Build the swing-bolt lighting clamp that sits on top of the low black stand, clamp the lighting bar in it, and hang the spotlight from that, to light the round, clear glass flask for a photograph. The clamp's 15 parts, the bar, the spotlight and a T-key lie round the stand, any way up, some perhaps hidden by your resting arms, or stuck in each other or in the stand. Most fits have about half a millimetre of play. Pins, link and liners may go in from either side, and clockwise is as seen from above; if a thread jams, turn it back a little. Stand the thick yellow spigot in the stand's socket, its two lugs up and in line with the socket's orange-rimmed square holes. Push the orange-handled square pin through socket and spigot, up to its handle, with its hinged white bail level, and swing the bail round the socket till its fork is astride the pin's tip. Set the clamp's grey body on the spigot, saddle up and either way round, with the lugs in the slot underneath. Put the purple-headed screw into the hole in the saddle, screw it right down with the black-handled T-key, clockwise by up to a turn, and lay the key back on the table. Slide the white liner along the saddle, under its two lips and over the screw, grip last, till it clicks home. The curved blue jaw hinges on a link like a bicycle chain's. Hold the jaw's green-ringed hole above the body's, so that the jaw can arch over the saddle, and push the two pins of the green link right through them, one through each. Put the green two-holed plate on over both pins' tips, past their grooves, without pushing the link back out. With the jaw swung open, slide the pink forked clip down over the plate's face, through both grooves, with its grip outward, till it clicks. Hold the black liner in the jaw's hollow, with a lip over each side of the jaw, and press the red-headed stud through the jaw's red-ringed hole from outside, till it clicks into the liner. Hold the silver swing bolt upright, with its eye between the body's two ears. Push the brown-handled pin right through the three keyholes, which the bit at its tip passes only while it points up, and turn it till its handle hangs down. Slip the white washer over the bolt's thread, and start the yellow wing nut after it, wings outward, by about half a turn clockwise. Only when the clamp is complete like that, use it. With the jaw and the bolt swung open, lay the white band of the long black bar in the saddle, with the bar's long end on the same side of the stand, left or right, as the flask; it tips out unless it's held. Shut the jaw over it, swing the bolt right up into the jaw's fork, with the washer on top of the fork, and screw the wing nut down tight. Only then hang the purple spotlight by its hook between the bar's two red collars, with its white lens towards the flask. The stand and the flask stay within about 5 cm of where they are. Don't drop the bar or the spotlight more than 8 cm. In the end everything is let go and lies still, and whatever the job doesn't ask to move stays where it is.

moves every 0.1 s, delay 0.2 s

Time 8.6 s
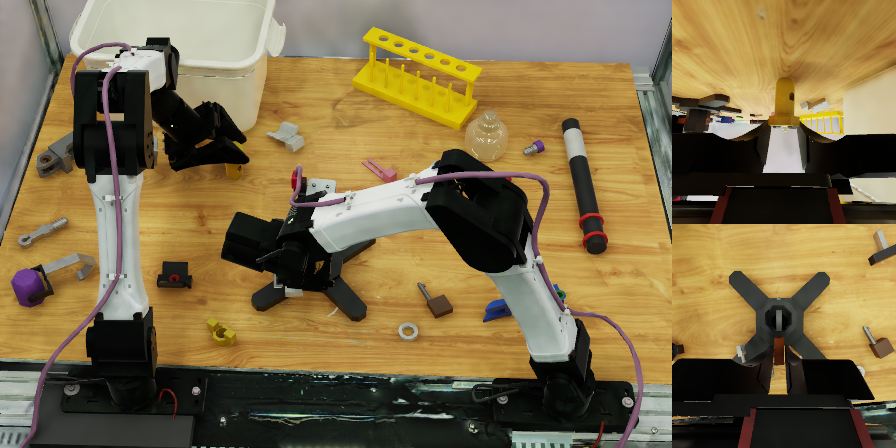C550 R495790473511570570599498487014 L464785533548587505485502599040

R498499492 L500478504
R498499492 L500479503
R498499492 L500478503
R498499492 L500476504503500500490
